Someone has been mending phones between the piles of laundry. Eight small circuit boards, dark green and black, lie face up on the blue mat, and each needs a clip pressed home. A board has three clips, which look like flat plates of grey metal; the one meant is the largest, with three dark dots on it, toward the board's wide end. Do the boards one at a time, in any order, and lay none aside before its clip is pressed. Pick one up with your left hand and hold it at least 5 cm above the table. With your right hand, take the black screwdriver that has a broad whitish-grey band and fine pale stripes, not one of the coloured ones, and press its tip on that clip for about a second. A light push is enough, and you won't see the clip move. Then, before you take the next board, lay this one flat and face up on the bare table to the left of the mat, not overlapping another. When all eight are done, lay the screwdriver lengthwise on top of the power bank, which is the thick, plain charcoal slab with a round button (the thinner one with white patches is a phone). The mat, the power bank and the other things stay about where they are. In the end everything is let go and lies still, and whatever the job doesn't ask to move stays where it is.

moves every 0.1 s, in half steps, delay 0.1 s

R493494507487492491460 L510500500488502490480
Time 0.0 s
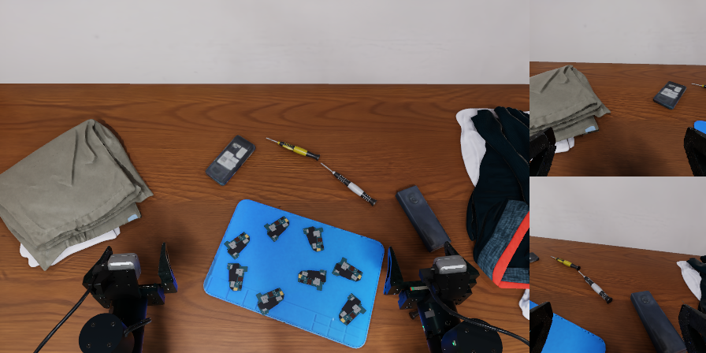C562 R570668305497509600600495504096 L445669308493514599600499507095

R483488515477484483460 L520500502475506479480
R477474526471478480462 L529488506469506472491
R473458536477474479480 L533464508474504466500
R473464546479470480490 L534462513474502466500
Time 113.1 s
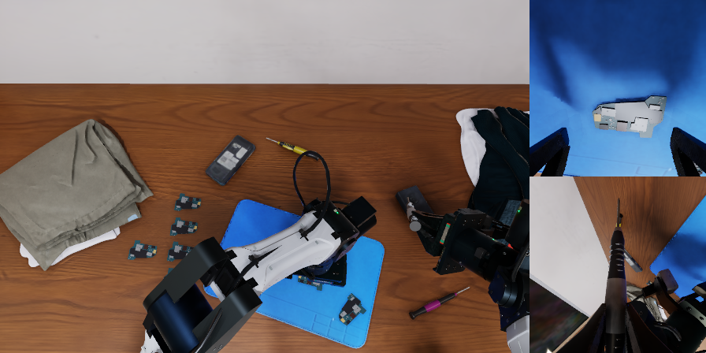C562 R566657315454556569479568430015 L525705303498600498599502486075

L513516498
L509520496
L507522493
L507516493
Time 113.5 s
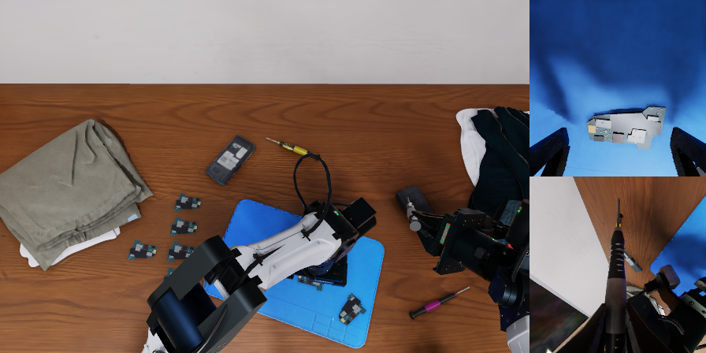C562 R566657315454556569478568430015 L526708304498600499599501486075

L507510493
L509504496
L509504496
L509502496
L509502496
L509502496
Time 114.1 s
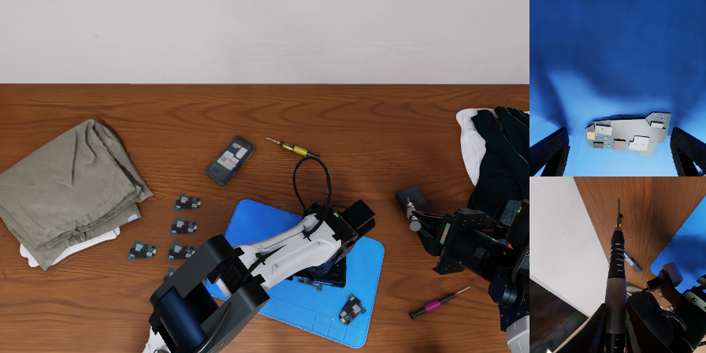C562 R566657315454556569478568430015 L526709303498600499599502487075

L507500495
L505500497
L505500497
L505500497
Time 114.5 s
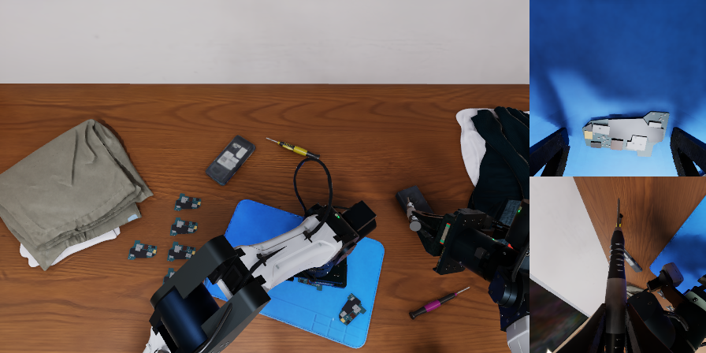C562 R566657315454556569478568430015 L526709303498600499599502487075

L505500497
L505500497
L505500497
L505500497
L505500497
L505500497
L505500497
L505500497500502500472
L505500497500502500472
L500500500500500500487
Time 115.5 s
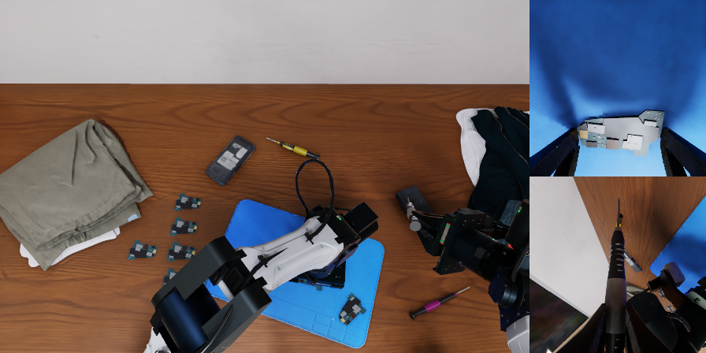C562 R566657315454556569478568430015 L527709303498600499599502487059

L498500502500500500491
L498500502500500500491
L496500501500500500491
L496500501
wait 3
L493478503
L489456504
R470506496500488500490 L479442512500490500490
R441510491500476500490 L475430524505480497490
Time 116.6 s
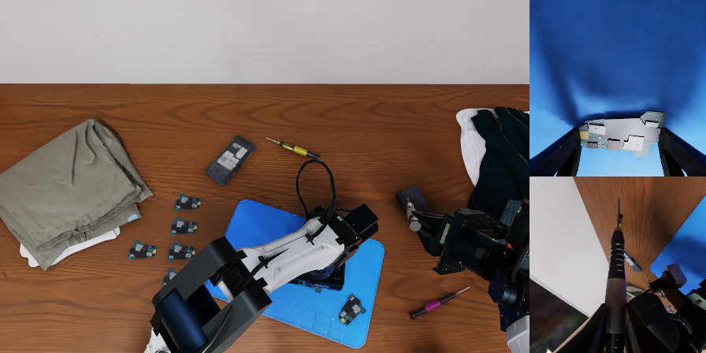C562 R565657315454556569479568430015 L525709301495600497599505486058

R425514488500470500490 L482422539510474490490
R422514483500468500490 L477418545512468488490
R419516478500468500490 L469424545510466488490
R427514478500470500490 L468434541510466490490
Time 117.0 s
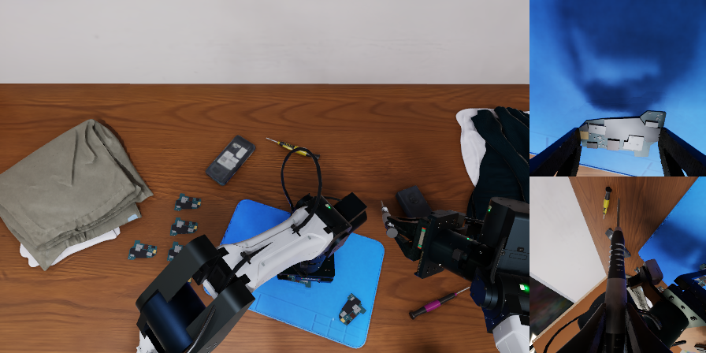C562 R554659313444556561490568428015 L519703304494600496600506498058

R428514472500470500490 L460442539510466492490
R426514470500468500490 L451450533507464495490
R432514471500470500490 L450456529505466497490
R433510465500470500490 L445460530505464497490
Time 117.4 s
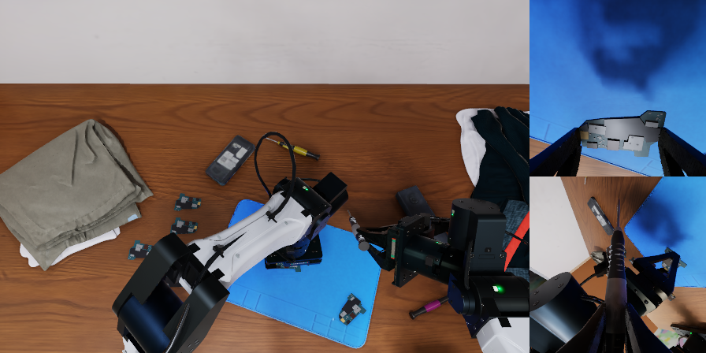C562 R540662308433556548505569427015 L511697310496600497598504517058

R430508460498468500490 L441464532507464495490
R442506464498472500490 L448466529505468495490
R442504460500472500490 L445468530507466497490
R438504453500470500490 L441470532507464497490
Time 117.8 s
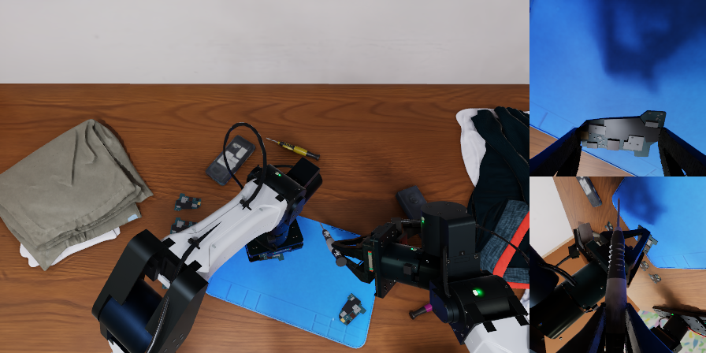C562 R530663302426556538516568429015 L503695313497600497595504531058

R449504460498474500490 L448472527505468497490
R451502456498474500490 L468472518507478497490
R447500449498470500490 L488474508507490497490
R457500457498476500490 L495476503505494497490
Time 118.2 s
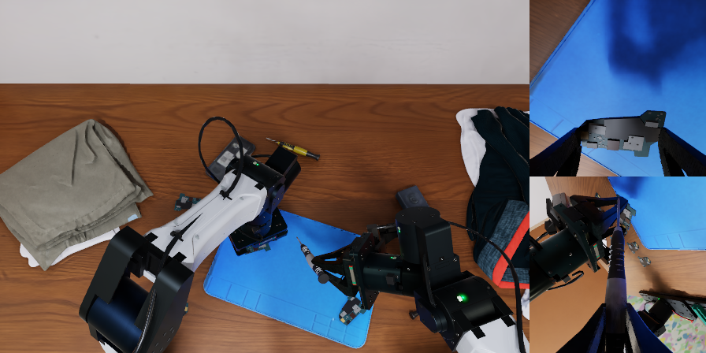C562 R521663295421556526527569432015 L497695316497600497590504544058

R458500453498474500490 L495476505505496497490
R453500446498470500490 L495476505507496497490
R462500456498476500490 L495476505507496497490
R474494499500488500490 L495478505505496497490
